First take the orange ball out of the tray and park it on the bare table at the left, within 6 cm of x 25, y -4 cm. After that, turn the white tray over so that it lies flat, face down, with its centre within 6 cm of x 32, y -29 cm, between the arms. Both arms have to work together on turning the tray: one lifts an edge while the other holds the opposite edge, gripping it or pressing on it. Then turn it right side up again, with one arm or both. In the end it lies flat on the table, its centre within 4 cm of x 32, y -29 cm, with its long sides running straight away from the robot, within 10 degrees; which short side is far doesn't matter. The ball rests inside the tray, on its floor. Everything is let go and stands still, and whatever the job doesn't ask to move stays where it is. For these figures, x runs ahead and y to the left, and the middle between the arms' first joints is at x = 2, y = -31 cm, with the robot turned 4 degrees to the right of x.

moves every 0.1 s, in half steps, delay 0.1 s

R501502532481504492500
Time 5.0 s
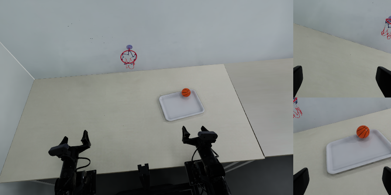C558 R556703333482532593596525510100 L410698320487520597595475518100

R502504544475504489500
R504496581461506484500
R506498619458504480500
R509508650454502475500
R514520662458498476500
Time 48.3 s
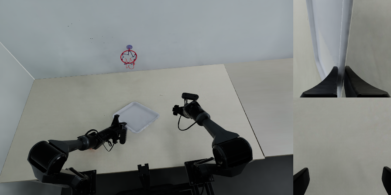C558 R553716360509591540598500479099 L463726347551561560477577441008

L497514510537564528493
L495516506532564525493
L493520505530566525493
L494518501524558520493
L496518496519552516493
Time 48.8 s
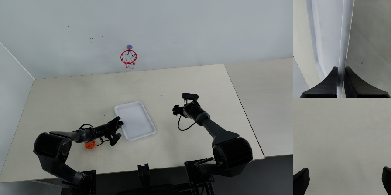C558 R553716360509591540598500479099 L458731350558563551443577471008

L501516490511540509493
L503516486506532505493
L506512484504524502493
L508510485502518502493
L508510485502514502493
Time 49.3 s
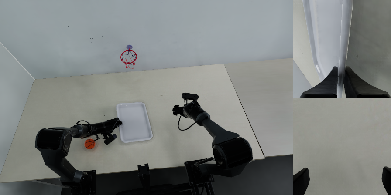C558 R553716360509591540598500479099 L456732351564563544435575487008

L510508485502510502493
L508508485502510502493
L508510485502510502493
L507510487500510502493
L505508488500508500493
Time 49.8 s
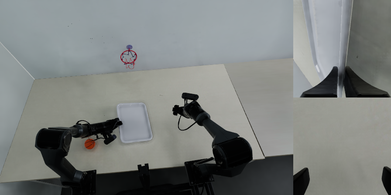C558 R553716360509591540598500479099 L457732351564563543434575489008

L505506490
L503504492
L501502494
L498502496
hold
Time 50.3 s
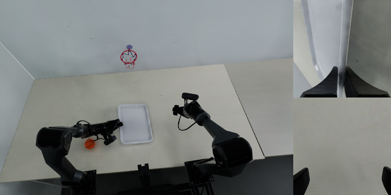C558 R553716360509591540598500479099 L457733350566563542434575491008

hold
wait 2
L498500500500498502540
L500500500500498502540
L500496504498496498540
L503488508499494494540
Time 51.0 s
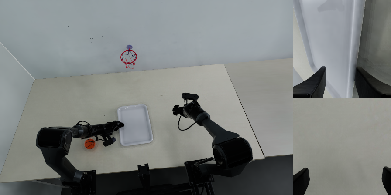C558 R553716360509591540598500479099 L457735348564565540431572493045

L505488511499494494540
L503488510499496494531
L503490508500496496514
L497498506
L492502501
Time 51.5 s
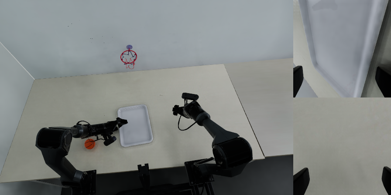C558 R553716360509591540598500479099 L458733349566563540434574491099

L490504501
L478504500
L468504497
L463472492504480502500
L461440488506460505500
L457430486502440504500
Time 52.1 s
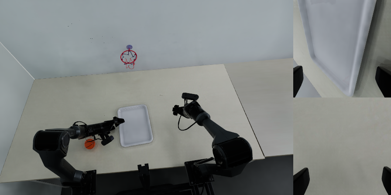C558 R553716360509591540598500479099 L452728349561563549434574488099

L453436485498428504500
L436448474491422509500
L420454460484420515500
L409480449476424516500
L407502443470428515500
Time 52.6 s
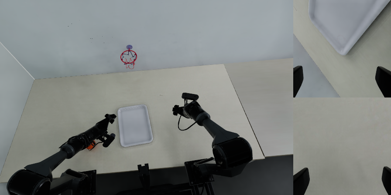C558 R553716360509591540598500479099 L443715345530566569441569459099

L413512441463434508500
L420516440458436500500
L428522433450442493500
L433524429447448489500
L435524427445452483500
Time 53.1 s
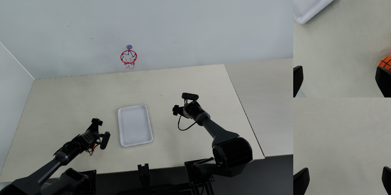C558 R553716360509591540598500479099 L425718331497586551472548417099

L439524426446456479500
L452520433452464477500
L464516442460472478500
L483512464473486485500
L496506481485496492500
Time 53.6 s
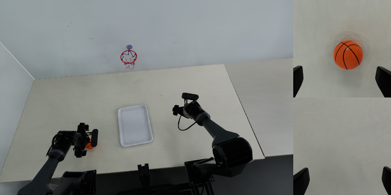C558 R553716360509591540598500479099 L415720320500597524503524403099

L501504490492502497500
L501504494
L501504494
L501504494
L500504496
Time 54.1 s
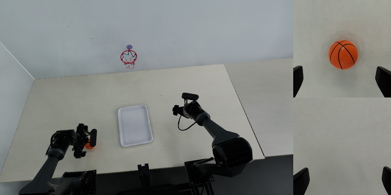C558 R553716360509591540598500479099 L415720320501597523502523403099

hold
hold
hold
hold
L498530502
L498560504
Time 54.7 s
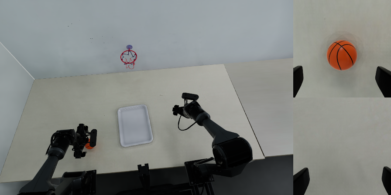C558 R553716360509591540598500479099 L415721319502598521502521402099

L497584508
L499592514
L498574516
L499554514
L499528508
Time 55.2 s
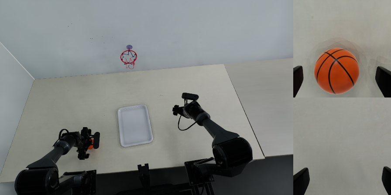C558 R553716360509591540598500479099 L414737321502598519502519402099

L500514502
L500508498
L500506496
L501506494
L500504496
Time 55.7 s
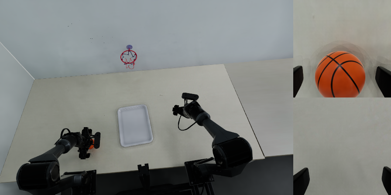C558 R553716360509591540598500479099 L414739322502598520502520402099

hold
hold
hold
L500500500500500500460
L500498500500500500460
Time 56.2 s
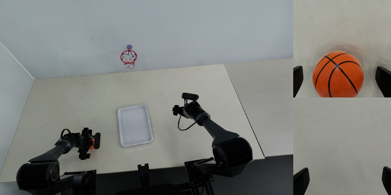C558 R553716360509591540598500479099 L414739322502598520502520402092

L500498500500500500461
L500498498500500500480
L500498500500500500492
hold
L508470505
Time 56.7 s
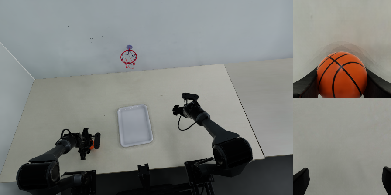C558 R553716360509591540598500479099 L414739321502598520502520402050

L515442512498502500495
L551424533496504496506
L583418555495508493500
L610438567493508491500
L623458573493508493500
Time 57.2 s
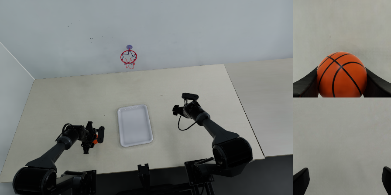C558 R553716360509591540598500479099 L424728328506598518498518402050

L631482573492506495500
L633492574494504495500
L636502572498504496500
L636510570500504496500
L636522568502504496500
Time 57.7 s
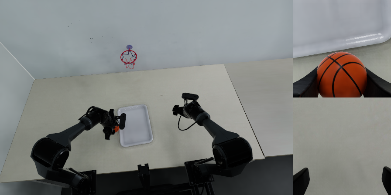C558 R553716360509591540598500479099 L452726343511598514493515401050

L634534568504504496500
L603546553504504496500
L574554540506502499500
L539546528506500499500
L520534520506500499500
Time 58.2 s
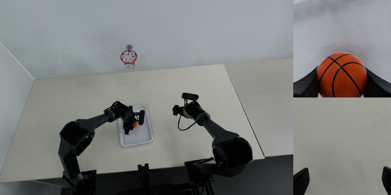C558 R553716360509591540598500479099 L474737352512598512489514401050

L510514517506500499500
L509502515
L507502513
L507500511
L507500511
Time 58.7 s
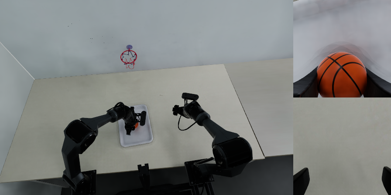C558 R553716360509591540598500479099 L475739353513598513489514402050

L507500511
L505500511
L503500508
hold
hold
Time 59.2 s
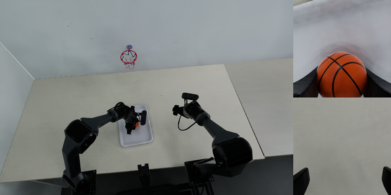C558 R553716360509591540598500479099 L476739354513598515490516402050

hold
hold
L500500500500500500540
L500498500500500500540
L495472493500500500526
L491444489500498500506
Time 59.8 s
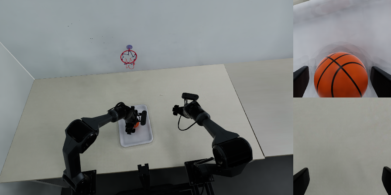C558 R553716360509591540598500479099 L476739354513598515490517402089

L480410474
L470384463
L457380447
L448386437
L459428452
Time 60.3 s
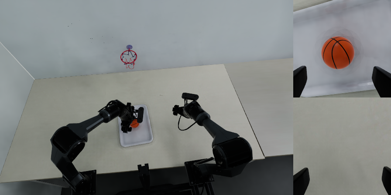C558 R553716360509591540598500479099 L472720349514598517490518402089

L473468467
L484494482
L487500487
L489500489
L489498489
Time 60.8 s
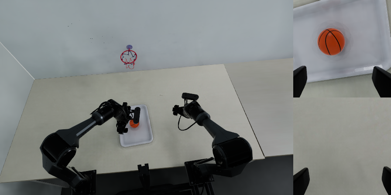C558 R553716360509591540598500479099 L468714345514598517491518402089

L493498491
L494498495
hold
hold
hold
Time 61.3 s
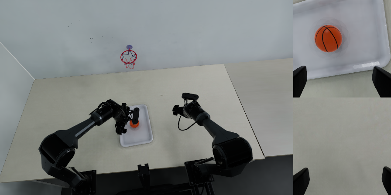C558 R553716360509591540598500479099 L467714344513598515490517402089

hold
hold
hold
hold
hold
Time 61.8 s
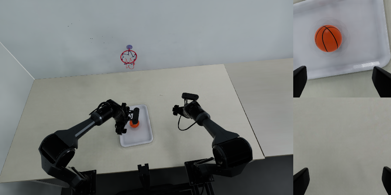C558 R553716360509591540598500479099 L467714344513598515490517402089

hold
hold
hold
hold
hold
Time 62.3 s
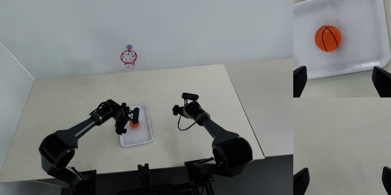C558 R553716360509591540598500479099 L467714344513598515490517402089

hold
